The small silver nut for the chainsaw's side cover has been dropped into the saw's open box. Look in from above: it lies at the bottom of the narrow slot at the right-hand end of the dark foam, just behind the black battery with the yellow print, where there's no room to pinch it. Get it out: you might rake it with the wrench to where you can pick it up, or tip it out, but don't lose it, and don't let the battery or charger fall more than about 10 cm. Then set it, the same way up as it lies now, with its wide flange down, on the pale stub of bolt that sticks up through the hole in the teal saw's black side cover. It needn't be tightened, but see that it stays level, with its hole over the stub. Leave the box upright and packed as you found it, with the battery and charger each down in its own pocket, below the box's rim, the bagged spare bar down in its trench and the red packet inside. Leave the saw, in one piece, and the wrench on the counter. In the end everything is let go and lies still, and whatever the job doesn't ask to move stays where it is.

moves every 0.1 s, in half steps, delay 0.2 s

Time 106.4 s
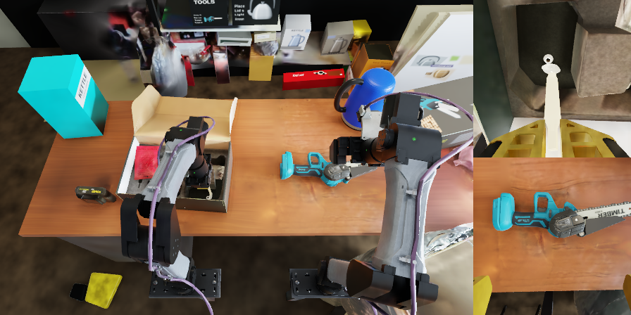C560 R571656344499589545600501499093 L468700343509600500505499600006

L476500498
L478500498
L476500498
L480500498
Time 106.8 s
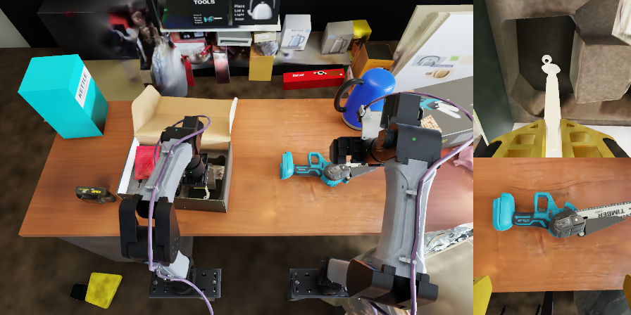C560 R571656344499589545600501499093 L466700343509600501506499600006

L484500497
L488500497
L488500497
L488500497
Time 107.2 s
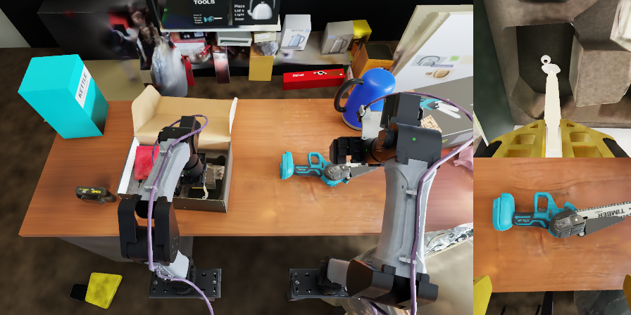C560 R571656344499589545600501499093 L465700343509600501506499600006

L490498497
L494498497
L496498496
L496498496
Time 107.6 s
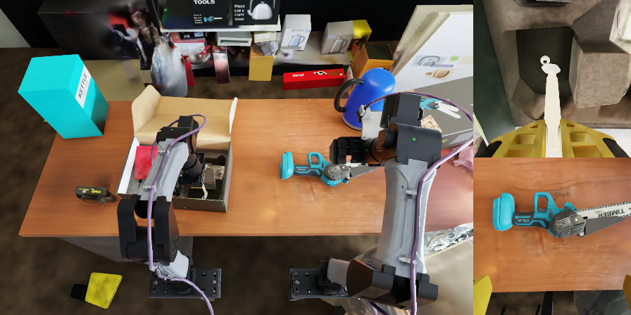C560 R571656344499589545600501499093 L464700344510599501507499600006

L496498496
L496498496
L498498496
hold
